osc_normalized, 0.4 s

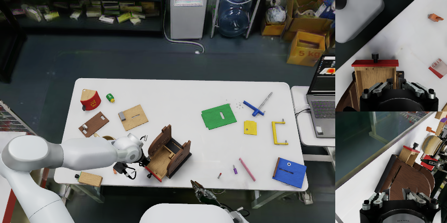R 343 -97 102, 75 51 -41, -2 65 76, 28. L 447 119 80, 19 -17 -97, 65 76 -1, 13. Camera 48 -13 1338, 46 3 -89, 3 -100 -2

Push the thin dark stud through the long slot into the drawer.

[0.059, -0.202, 0.019, -0.317, 0.276, -0.010, 0.36, 0.000, 0.000, 0.000, 0.000, 0.000, 0.000, 0.72]
